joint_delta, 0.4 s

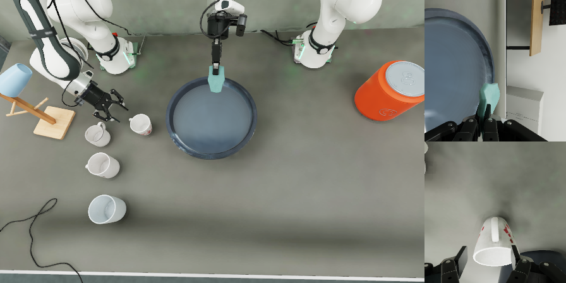R joints 3 -12 5 -165 88 148 48, 371 -402 111, 28 56 -78, -88 48 3, 61. L joints -59 -3 -18 -131 74 123 149, 306 20 307, 86 -8 -51, 51 -1 86, 7. Camera 799 40 936, -34 -5 -94, 0 100 -5

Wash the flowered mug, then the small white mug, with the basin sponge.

R502480501484502500476500 L501499499499511504501493
